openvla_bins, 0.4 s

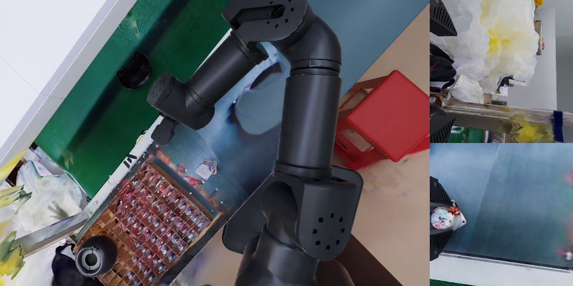R -67 -114 866, 18 -2 98, -82 -55 14, 34. L -429 555 709, -80 -46 38, 47 -88 -8, 108. Camera 853, -17 2 -99

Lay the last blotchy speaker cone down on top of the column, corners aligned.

125 135 104 130 129 136 0 128 128 128 128 128 128 255
